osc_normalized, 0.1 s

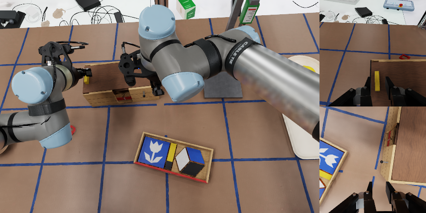R 532 29 183, 9 9 -99, 97 21 10, 29. L 607 300 182, 64 5 -77, 9 -100 0, 30. Camera 177 -12 798, 42 4 -91, -2 -100 -5

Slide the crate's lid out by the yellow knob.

[0.013, 0.002, 0.006, -0.011, 0.011, -0.018, 0.37, 0.000, 0.000, 0.000, 0.000, 0.000, 0.000, 0.31]
